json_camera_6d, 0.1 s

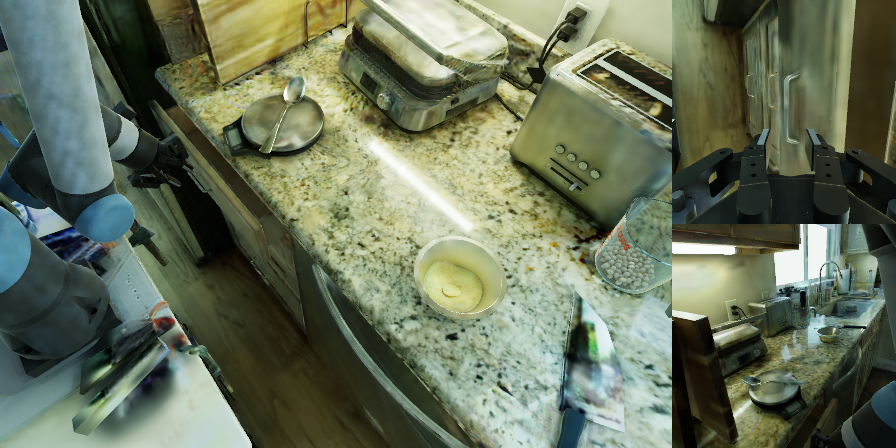R -334 -107 886, 32 26 91, 70 -71 -4, 32. Camera 620, 0 -55 -83
{"arm": {"position": [-0.334, -0.107, 0.886], "rotation": [-0.635, -0.655, 0.410, 0.705, -0.708, -0.040], "gripper": 0.032}}

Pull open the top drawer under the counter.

{"arm": {"position": [-0.338, -0.119, 0.859], "rotation": [-0.628, -0.649, 0.429, 0.706, -0.707, -0.036], "gripper": 0.040}}
